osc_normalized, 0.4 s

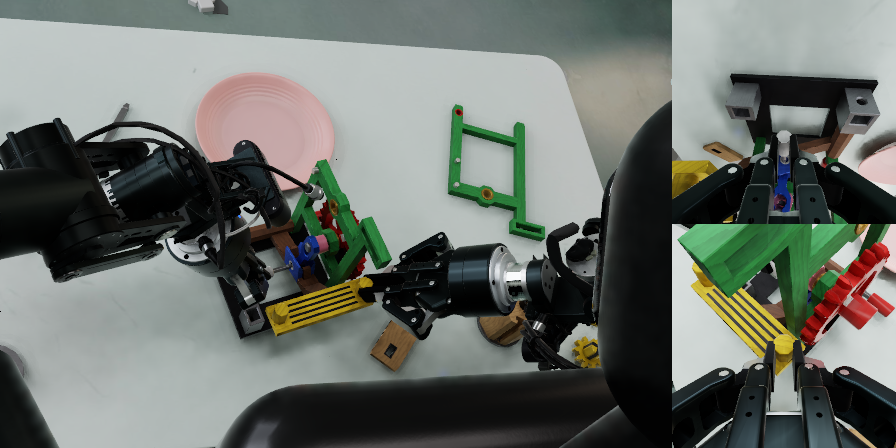R 291 -97 108, 27 59 -76, 86 -50 -8, 16. L 335 27 61, 6 -52 -85, 97 25 -9, 12. Camera 3 203 857, 42 -30 -85, -15 -95 27

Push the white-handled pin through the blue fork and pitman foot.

[0.000, 0.000, 0.000, 0.000, 0.000, 0.000, 0.98, 0.005, -0.026, -0.005, 0.000, 0.000, 0.000, 1.00]
